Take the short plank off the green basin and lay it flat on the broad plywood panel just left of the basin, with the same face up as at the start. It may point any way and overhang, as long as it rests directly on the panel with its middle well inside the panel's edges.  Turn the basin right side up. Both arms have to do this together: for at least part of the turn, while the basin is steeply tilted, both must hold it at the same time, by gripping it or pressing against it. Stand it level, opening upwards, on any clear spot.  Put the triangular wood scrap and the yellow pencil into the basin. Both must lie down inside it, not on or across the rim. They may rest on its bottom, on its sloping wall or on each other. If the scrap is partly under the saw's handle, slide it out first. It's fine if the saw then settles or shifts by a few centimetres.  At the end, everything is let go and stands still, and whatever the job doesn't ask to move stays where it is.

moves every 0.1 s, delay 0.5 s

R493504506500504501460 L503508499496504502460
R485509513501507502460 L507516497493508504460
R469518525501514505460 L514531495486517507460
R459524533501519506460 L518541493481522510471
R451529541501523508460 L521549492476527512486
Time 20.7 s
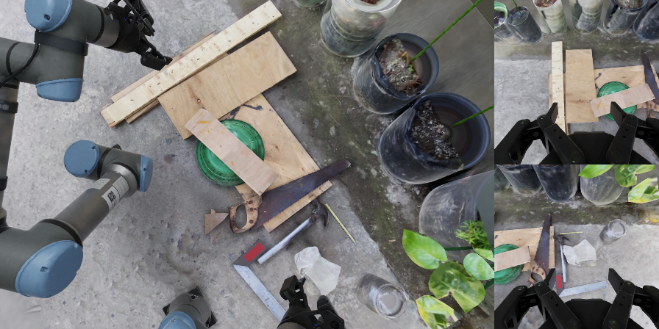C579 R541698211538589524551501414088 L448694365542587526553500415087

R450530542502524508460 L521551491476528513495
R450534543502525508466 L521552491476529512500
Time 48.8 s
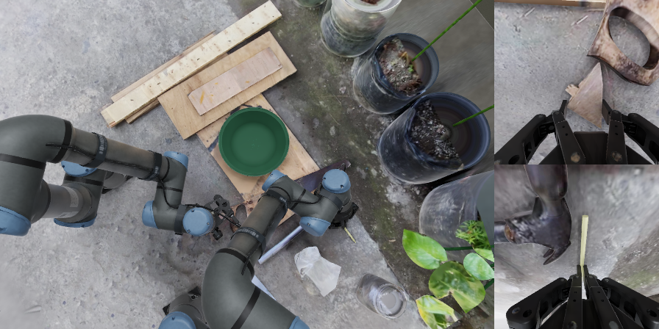C579 R589798250529587459581500558005 L468799253499600500564501423059

R500480502 L487452507
R500477503 L499441521
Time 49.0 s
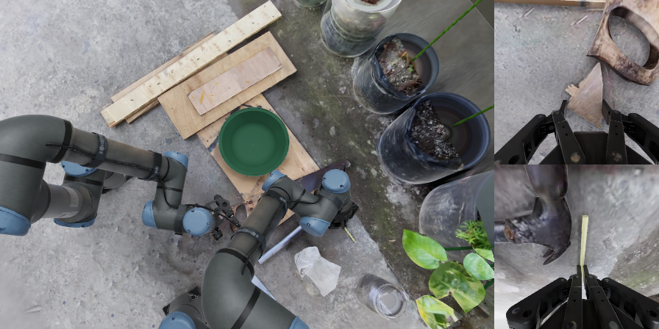C579 R589798250529586459581500558005 L468799253499600500564501424059

R500477502 L508445532
R500476503 L523464547
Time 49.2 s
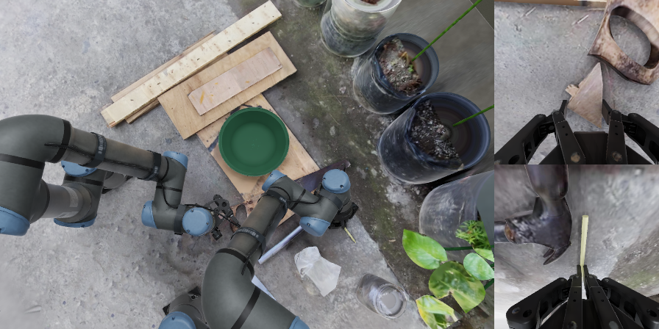C579 R589796249529586459581500558005 L465797253499600500565501424059

R500476503500499500495 L532481554
R499476504500493500495 L539496560
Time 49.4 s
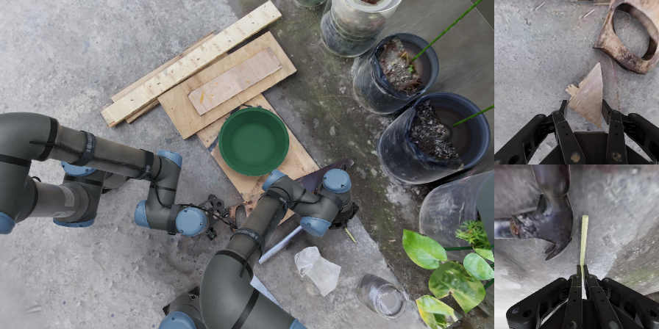C579 R589793250529586459581500559005 L463788255499600500564501424059

R497477505501488500495 L539499560
R496480506501484500495 L539500560
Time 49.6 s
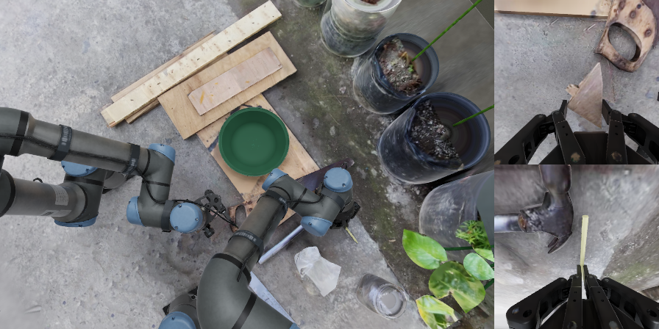C579 R589790250529586459581500559005 L464780260499600500565501424059

R495483506501483500495 L539500559
R495486506500481500495 L540499559
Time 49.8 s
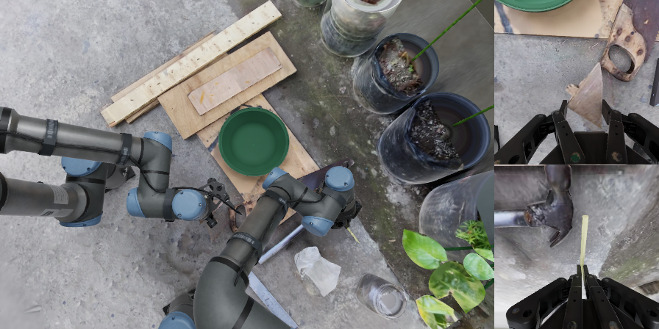C579 R589785250530586459580501560005 L471775272500600500565500424059

R494487506500480500495 L540500559
R494487506500479500495 L540501560
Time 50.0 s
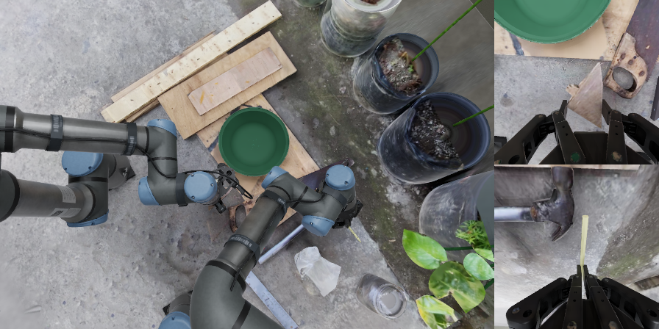C579 R589782251532586461576500564005 L476775280499600500565501424059

R494487506500479500495 L540503560
R495488506500481499495 L532521549
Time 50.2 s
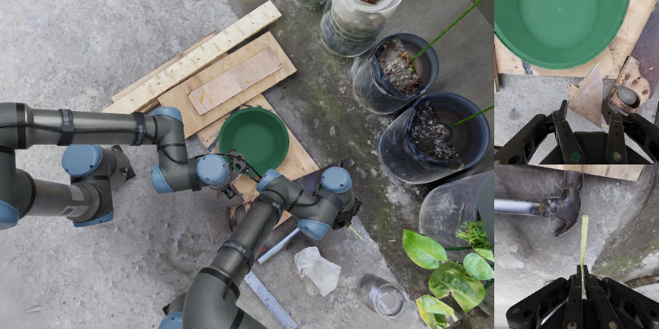C579 R587779252537587466567500574005 L485775294499600500565501424059

R495489506500482500495 L525537538
R496491505501485500495 L512544519
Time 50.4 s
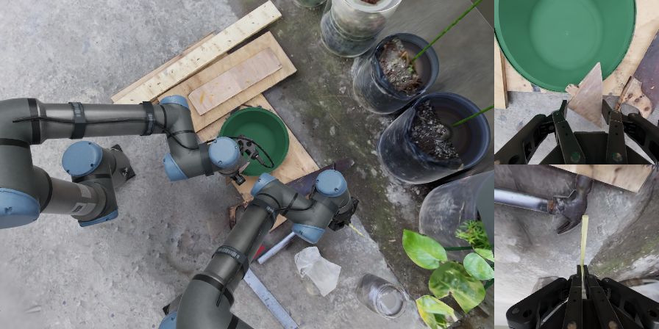C579 R586777254541587471557501582005 L493775305500600500565500424059

R496491504501487500495 L505539509
R497494503501491500495 L500529501
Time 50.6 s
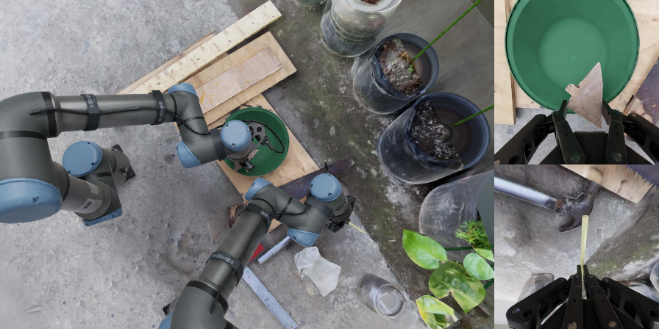C579 R586775254544587476548501588005 L498776313500600500565500424059

R498495502500493500495 L500521501
R499497501500497500495 L500509501
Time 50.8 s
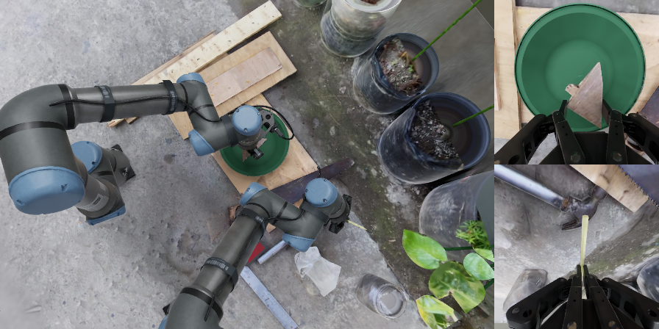C579 R584773256547587482535501594005 L504784321499600500565500424059

R500498500 L500504500
R500498500
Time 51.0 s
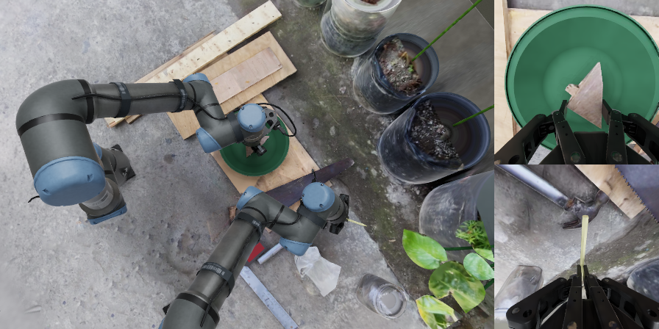C579 R584772256548587485529500596005 L504789322499600500565500424059

hold
hold
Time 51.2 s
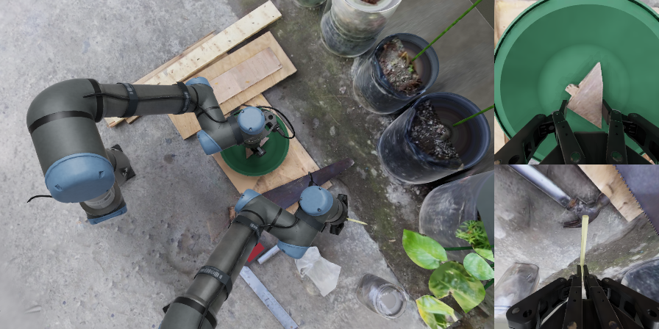C579 R583771257548587488524500597005 L504793322499600500565500424059

hold
hold
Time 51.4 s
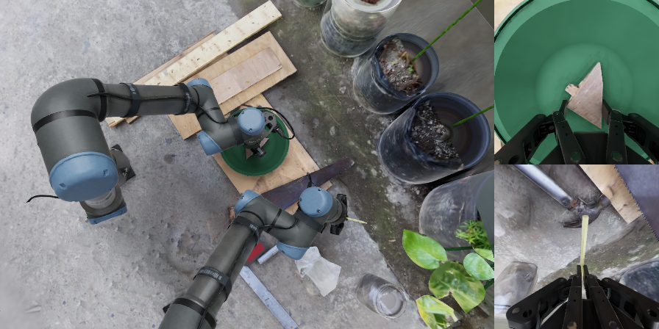C579 R583771257549587488523500597005 L504794322499600500565500424059

hold
hold
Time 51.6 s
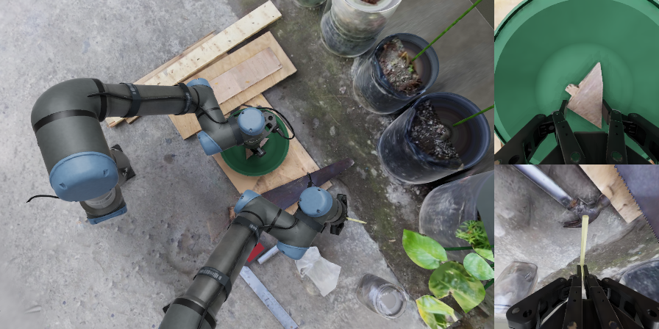C579 R583771257549587488524500597005 L504794322500600500565500424059

hold
L500500500500500500518
L500499500500500500518
R492499508500497500495 L500490500500500500518
R484499516500495500495 L500480500500500500512
R468500531500490500495 L500460501
R458501540500487500495 L500447501
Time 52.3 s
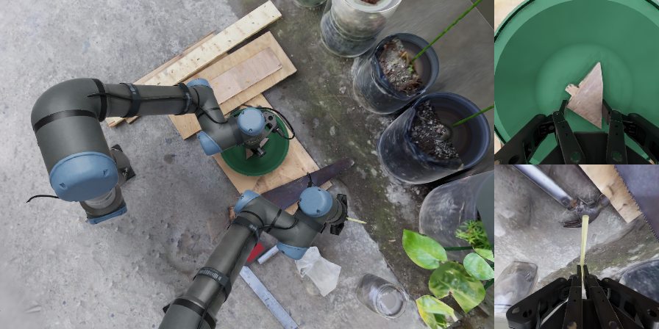C579 R583771257549587488524500597005 L504794322500600500565500424059

R449502549500484500495 L493437510
R447501551500483500495 L487437519
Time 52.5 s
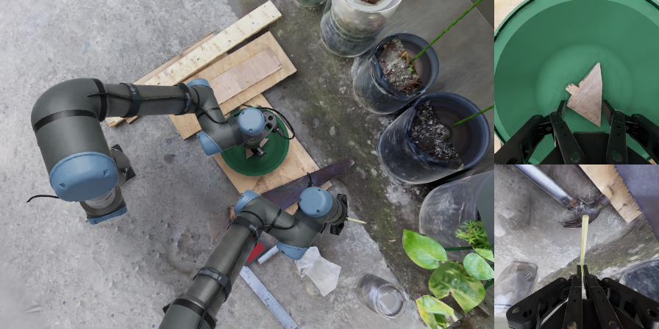C579 R583770257549587488523500597005 L504794322499600500565500424077

R445501553500483500495 L475446534
R445501553500483500495 L470456542
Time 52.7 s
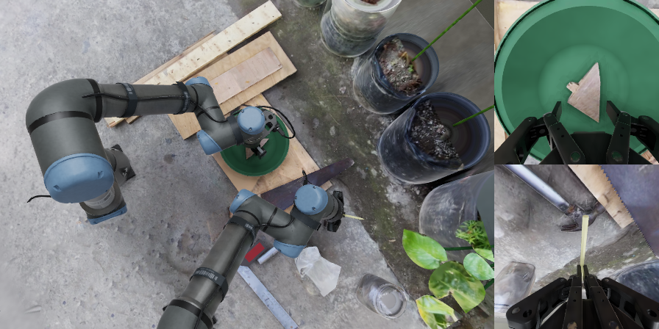C579 R578770262549587491518500598005 L504788322499600500565501424077

R446502552500483500495 L463467550
R446502552500483500495 L462471551
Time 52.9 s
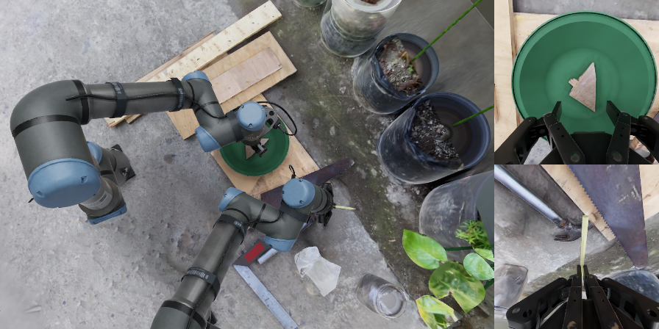C579 R569770271550587496508500600005 L504777323499600500564501424077

R446503552500483500495 L461472552
R445502553500483500495 L461473552
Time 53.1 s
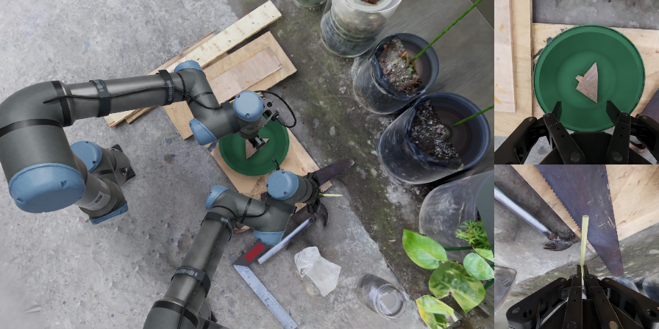C579 R556770283550586503494500600005 L499764330500600500564500424077

R445502553500483500495 L463474550
R445502553499483500495 L465475547
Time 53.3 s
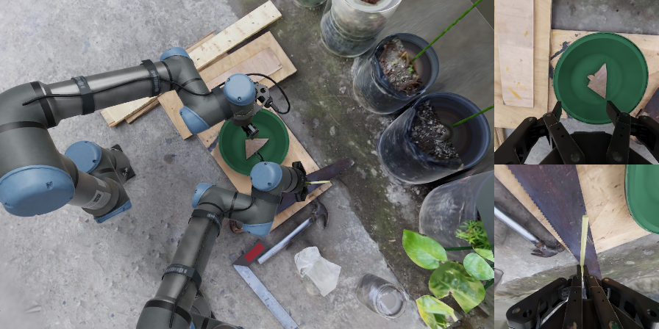C579 R546771292550586508483500599005 L492758340500600500564500424077

R448510551499484500495 L473480535
R450518549500485501495 L480485526
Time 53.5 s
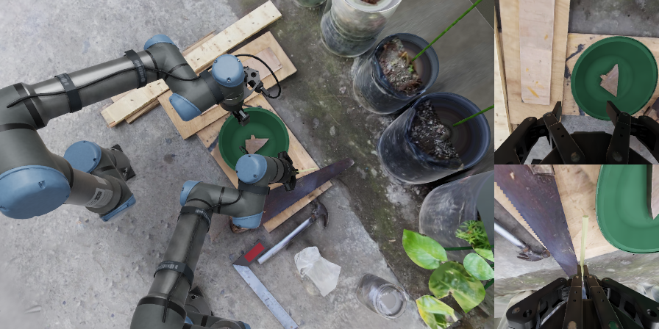C579 R536771302549586514473500596005 L485754349500600500564500424077

R468534531500490501495 L490493513
R485544514500495500495 L496496506
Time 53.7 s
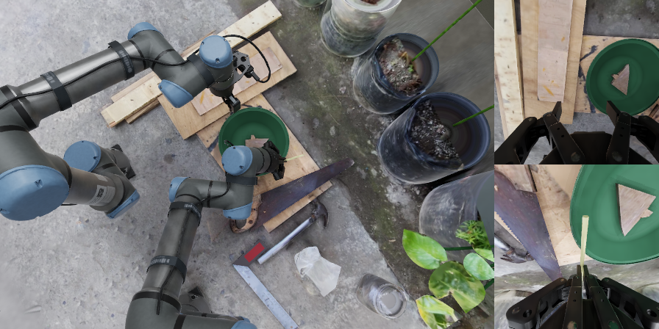C579 R528771309547586518465500594005 L479750356500600500565500424077

R498540501
R500528500
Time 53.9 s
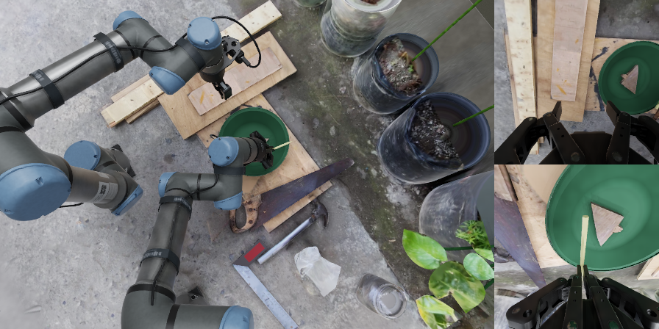C579 R516772321545586523453500588005 L473746365500600500565500424077

R501512499
R501506499
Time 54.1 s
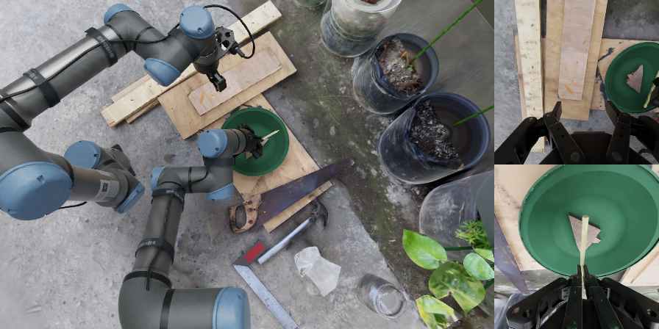C579 R510776327543587526448499586005 L471745367500600500565500424077

R500502499
hold
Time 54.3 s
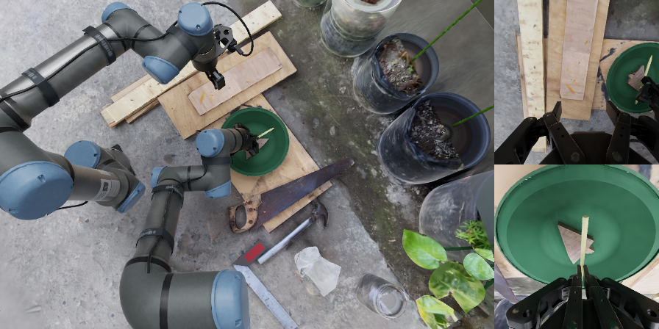C579 R510785327543586526448500585005 L472745367500600500565500424077

hold
hold
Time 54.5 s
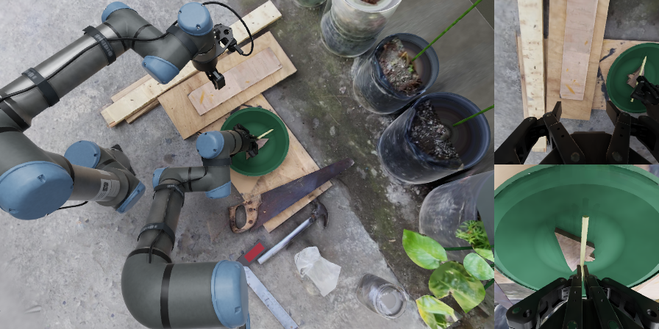C579 R510787327543586526447500585005 L472744367500600500565500424077

hold
hold
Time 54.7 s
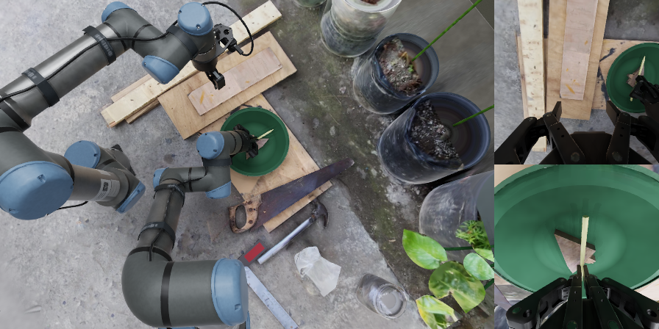C579 R510788327543586526447500585005 L471744367500600500565500424077

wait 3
R500500500500500500535
R500499500500500500535
R500490500500500500535
R500482500500500500524
R501462499500500500510
R501450498
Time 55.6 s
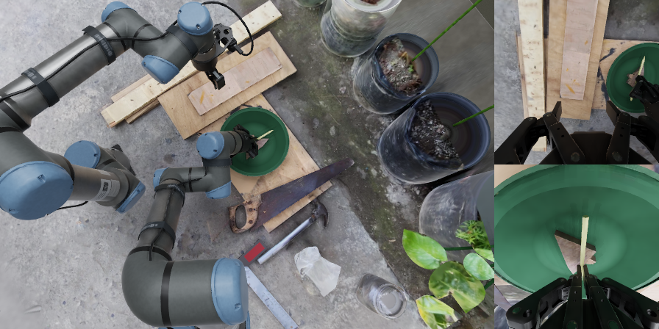C579 R510788327543586526447500585011 L471744367500600500565500424077

R503443482
R506448467
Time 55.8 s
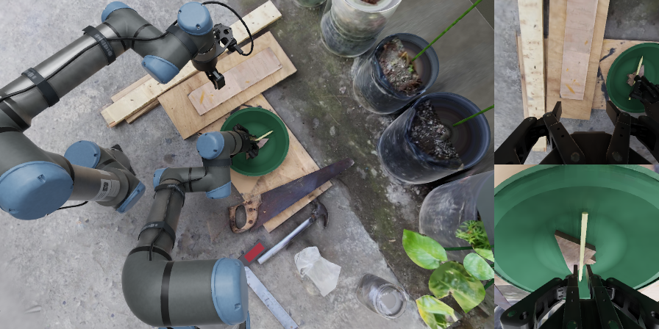C579 R510787327543587526447501585030 L471744367500600500565500424077

R509460449
R511470443
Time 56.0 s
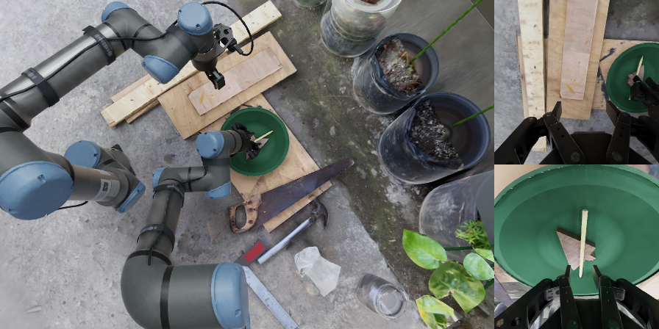C579 R510780326543587526447501585040 L471744367500600500565500424077

R511478441
R510480444
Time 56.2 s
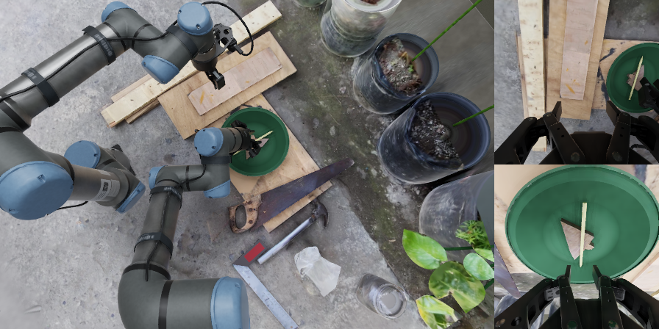C579 R511770323543587526447501585040 L471744367500600500565500424077

R507485458
R505489469
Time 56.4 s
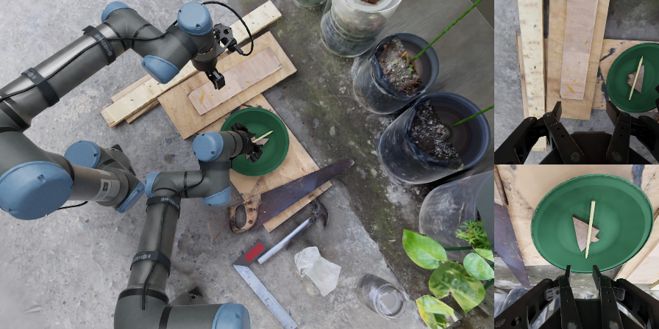C579 R512764316543587526447501585040 L471744367500600500565500424077

R503494486
R502497494
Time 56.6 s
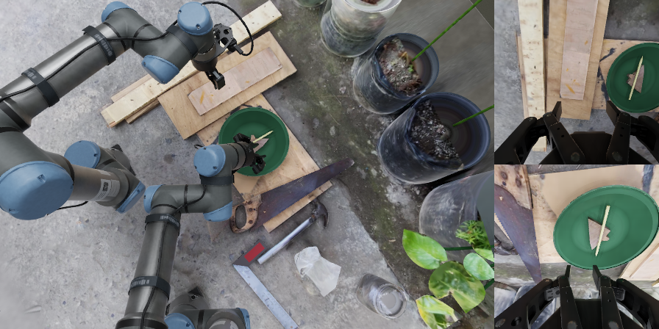C579 R514760305543587526447501585040 L471744367500600500565500424077

hold
hold
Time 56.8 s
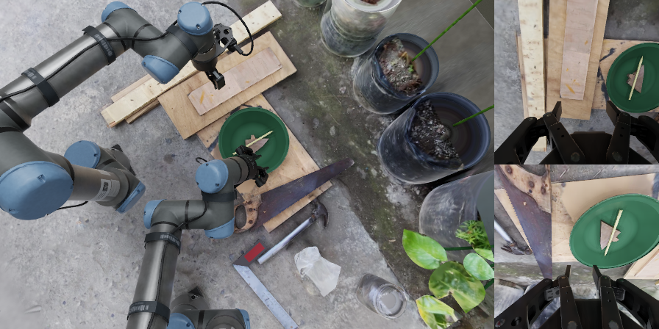C579 R516756295543587526447501585040 L471744367500600500565500424077

hold
hold
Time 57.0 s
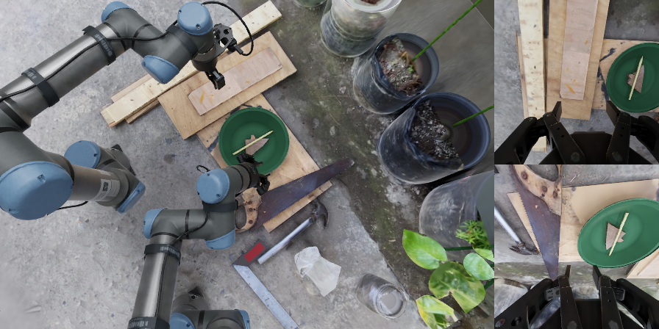C579 R516755293543586526447501585040 L471744367500600500565500424077

hold
hold
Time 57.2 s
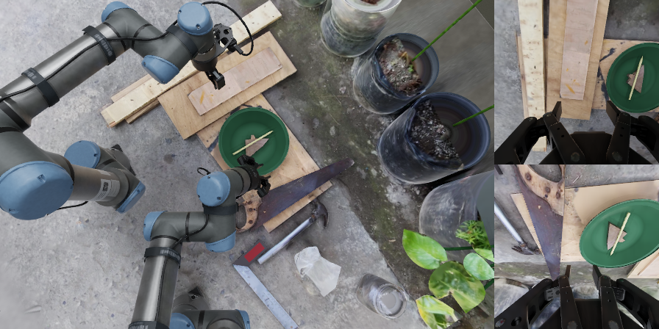C579 R516755293543587526447501585040 L471744367500600500565500424077

hold
hold
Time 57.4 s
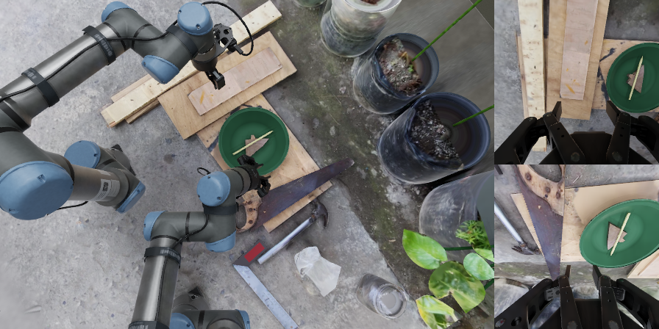C579 R516755293543587526447501585040 L471744367500600500565500424077

hold
hold
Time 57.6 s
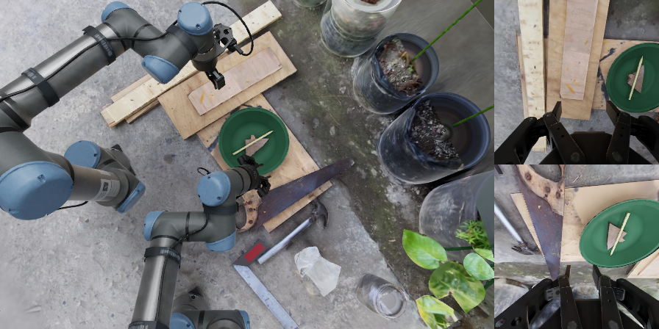C579 R516755293543587526447500585040 L471744367500600500565500424077

hold
hold
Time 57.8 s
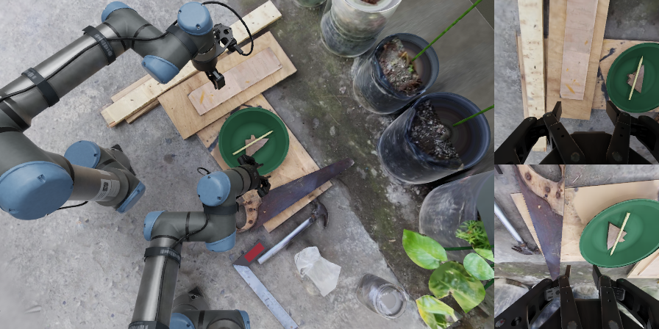C579 R516755293543587526447501585040 L471744367500600500565500424077

hold
hold
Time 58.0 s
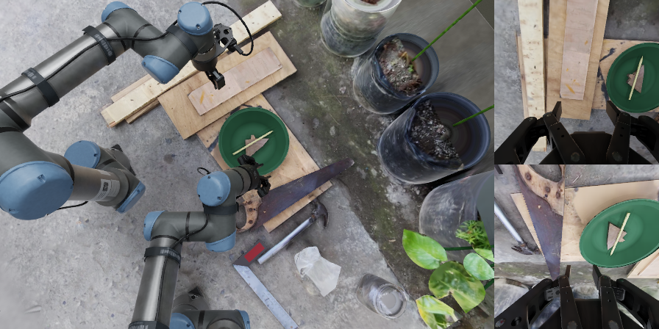C579 R516755293543587526447501585040 L471744367500600500565500424077

done
